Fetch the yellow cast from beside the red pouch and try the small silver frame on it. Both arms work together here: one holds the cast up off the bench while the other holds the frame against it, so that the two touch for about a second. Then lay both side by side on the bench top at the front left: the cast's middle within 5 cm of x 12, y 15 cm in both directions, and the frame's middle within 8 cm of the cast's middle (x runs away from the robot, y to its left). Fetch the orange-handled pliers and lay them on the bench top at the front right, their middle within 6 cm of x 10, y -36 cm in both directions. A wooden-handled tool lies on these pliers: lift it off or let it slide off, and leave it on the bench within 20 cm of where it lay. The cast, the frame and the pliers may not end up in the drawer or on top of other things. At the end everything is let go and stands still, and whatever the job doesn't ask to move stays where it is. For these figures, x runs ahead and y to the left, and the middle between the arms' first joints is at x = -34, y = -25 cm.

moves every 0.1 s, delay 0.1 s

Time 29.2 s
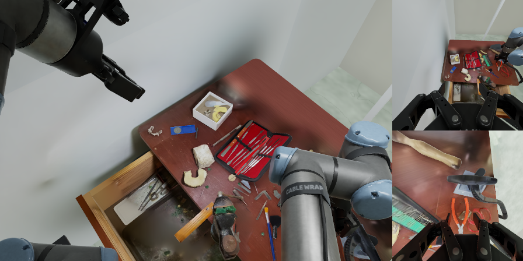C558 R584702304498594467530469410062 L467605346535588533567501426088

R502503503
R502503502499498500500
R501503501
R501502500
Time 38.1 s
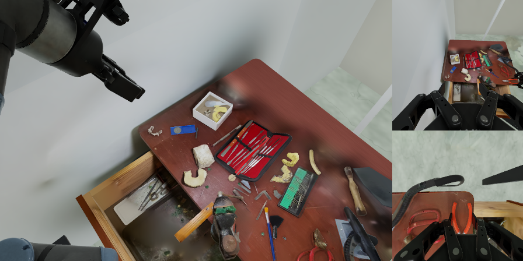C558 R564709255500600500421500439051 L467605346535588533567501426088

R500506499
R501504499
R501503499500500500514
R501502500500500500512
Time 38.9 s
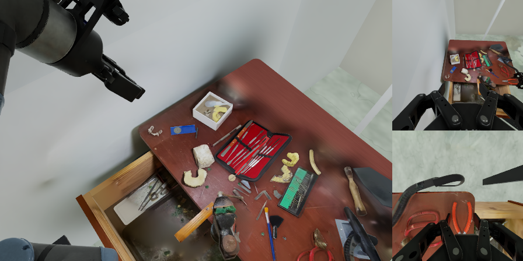C558 R564711255500600500421500439063 L467605346535588533567501426088

hold
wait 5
R500494499500500500507
R500489499500500500507
R500484499500500500507
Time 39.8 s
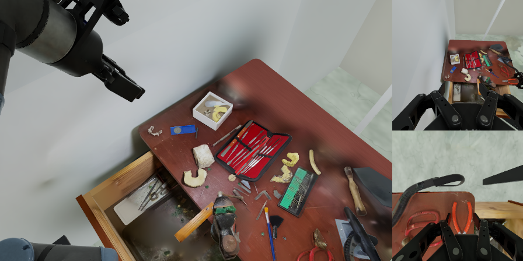C558 R564710255500600500421500439063 L467605346535588533567501426088

R500481500500500500507
R500484500
R500489500
R500493500
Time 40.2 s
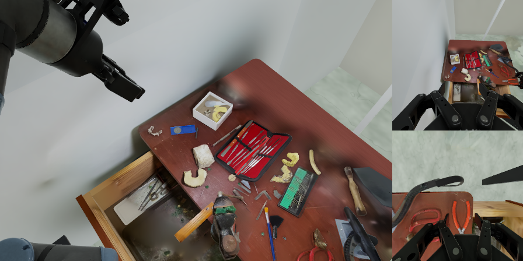C558 R564707255500600500421500439070 L467605346535588533567501426088

R500497500
hold
hold
hold
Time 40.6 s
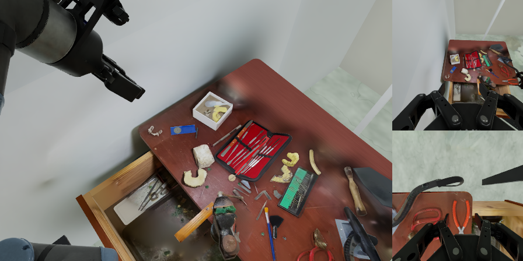C558 R564705255500600500421500439070 L467605346535588533567501426088

hold
R501499507501501500500
R502497524503502501500
R504495550506504503500
R506493581509506505500
R509492612513508507500
R511491637516510508500
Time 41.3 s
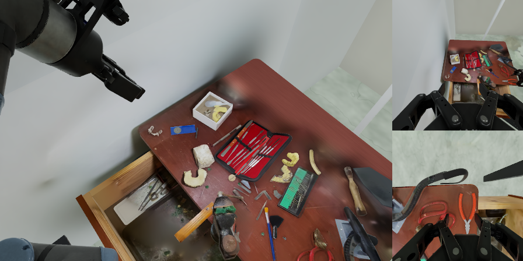C558 R564704265498600504419501441070 L467605346535588533567501426088

R509494612513508507500
R511495624515508508500
R512497633516509509500
R510498607513507507500
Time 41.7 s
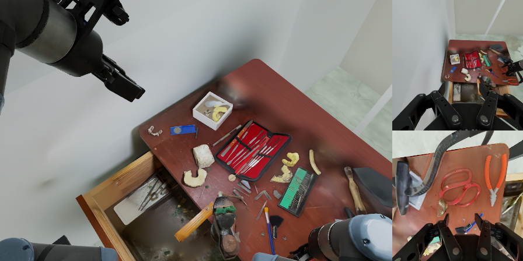C558 R567702294493598516415502447070 L467605346535588533567501426088

R511500618515507509500
R512502621516507510500
R513505627517507511500
R513507625517507511500
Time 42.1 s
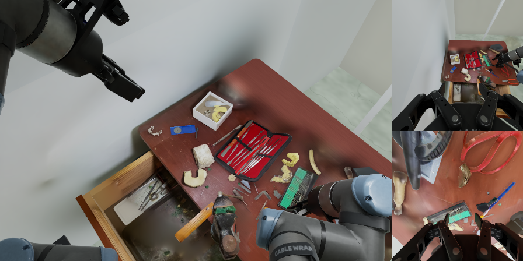C558 R570702323487595529412502453070 L467605346535588533567501426088

R512508613516507510500
R510508593514505509500
R507507568510504507500
R504505543507503504500
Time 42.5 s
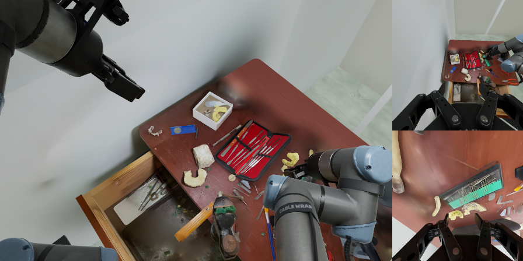C558 R573703350481589542409501458070 L467605346535588533567501426088

R502504525504502502500
R501503513
R501502506
R500502503
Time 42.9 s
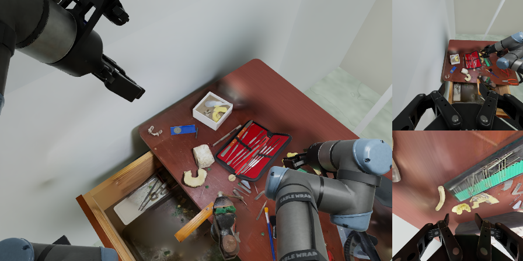C558 R574704358480587546409500459070 L467605346535588533567501426088

R500502502
R500502501
hold
hold
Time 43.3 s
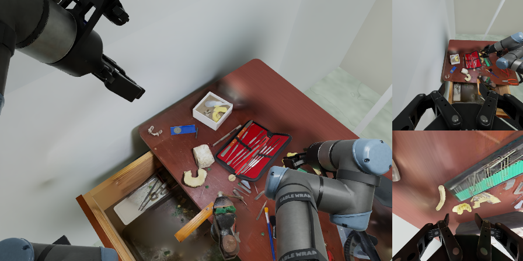C558 R574704359480586546408500460070 L467605346535588533567501426088

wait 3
L499504504500501501500
L497515515500504506500
L493533530499509512500
L491556548498515520500
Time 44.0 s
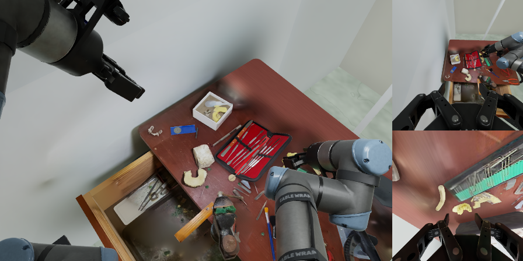C558 R574704359480586546408500460070 L467606347534588533566503425088

L489581563498522527500
L489605573497529534500
L492588559497524528500
L494603559496529533500
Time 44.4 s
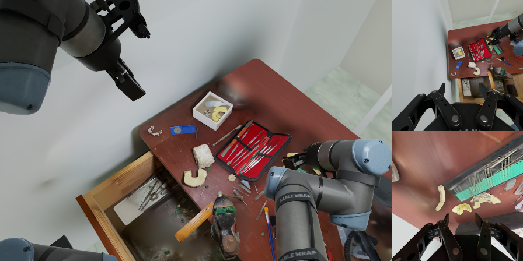C558 R574704359480586546408500460070 L465623361520594527552513415088

L496617556495533536500
L498596543496527530500
L499611541495532534500
L500621535494536537500
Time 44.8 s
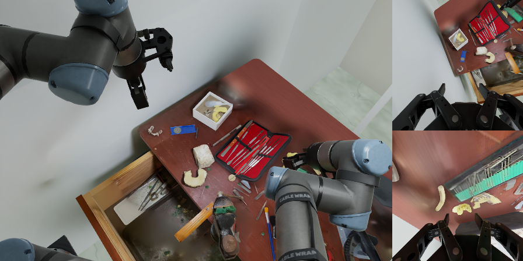C558 R574705359480586546409500460070 L464648374500598522525521405088

L500597526494529530500
L500606520493533533500
L499607513492534534500
L499610507492535536500
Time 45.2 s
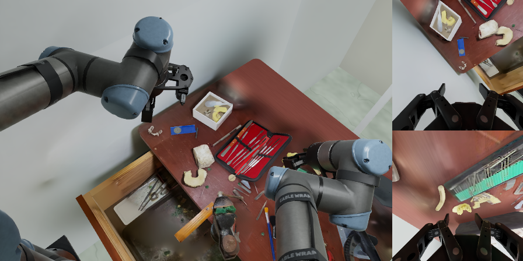C558 R574704359480586546409500460070 L464673382479596520494519402088

L498604501492534535500
L498589497493530530500
L498566495494523523500
L498543496496515515500
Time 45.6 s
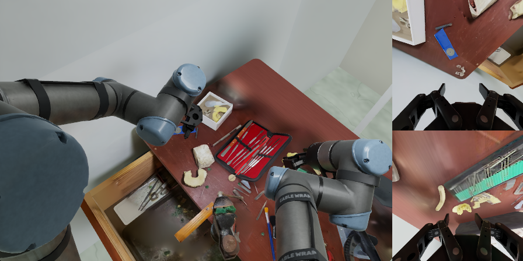C558 R574704359480586546409500460070 L463698383458588523463507407088

L499525497497509509500
L499513498499505505500
L500506498499502503500
L500503499
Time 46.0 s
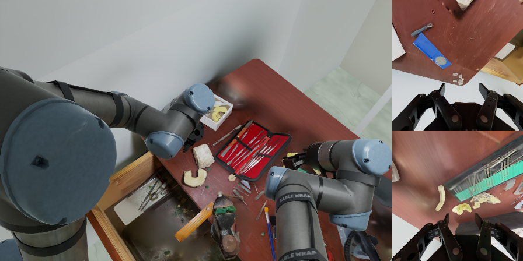C558 R574704359480586546409500460070 L463705382452584525454501411088

hold
hold
hold
hold
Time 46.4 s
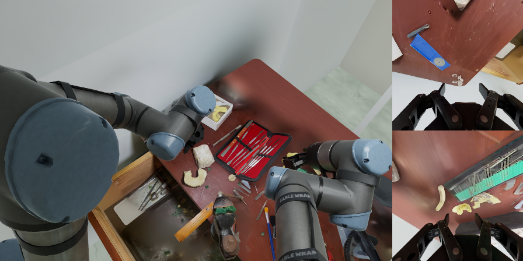C558 R574704359480586546409500460070 L463706382451584525453499412088

hold
hold
R498504503501499501500 L498502501500500499460
R496508505 L496504502500500499460
R495513507503499502500 L494506502500500499460
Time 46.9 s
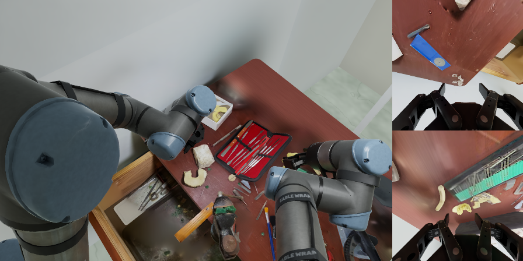C558 R574704359480586546409500460070 L463706382451584525453500412088

R494517508503500502500 L492508502
R494516508 L492510502500500500460
R495515508 L493510502500500500461
R496512506 L494509502500500500476
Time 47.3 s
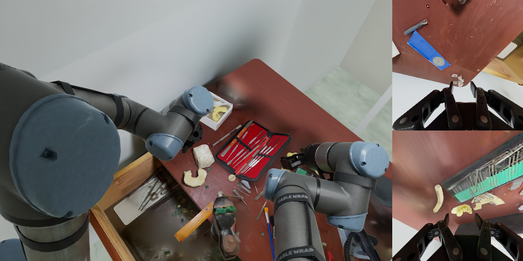C558 R573707360478585548409500459070 L462708383452584525453500412048

R497509505 L495507502500500500477
R498506503 L496505501500500500482
R499504502 L497503501500500500494
R499503501 L498502500
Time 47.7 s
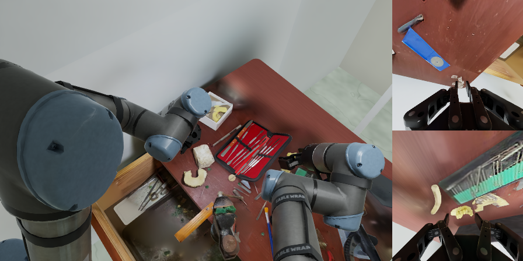C558 R572709361478585549409500459070 L461709383452584525453500412024

R499502501
R499502500500499500460 L499501500500500500476
R500501500500499500460 L499501500500500500476
R500501500500500500460 L499500500500500500476
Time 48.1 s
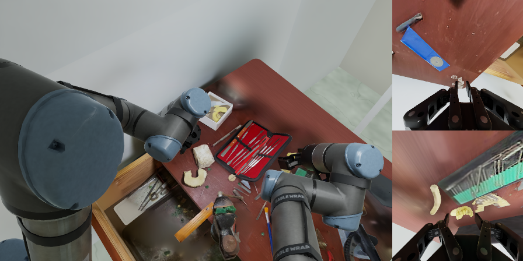C558 R572710362478585549409499459070 L460710384452584525453500412025

hold
R500500500500500500460 L500500500500500500485
R500500499500500500460 L500500499500500500495
R500500499500500499460 L500500499500500500495
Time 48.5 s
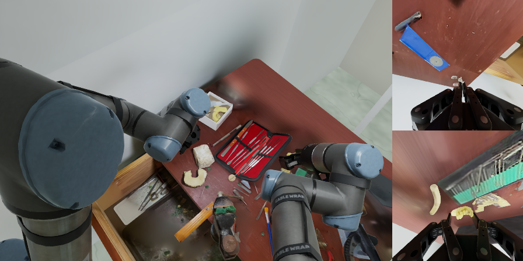C558 R572710362478585549409500459058 L460710384452584526453500412005

R500500499500500499460 L501500499500500500495
hold
hold
hold
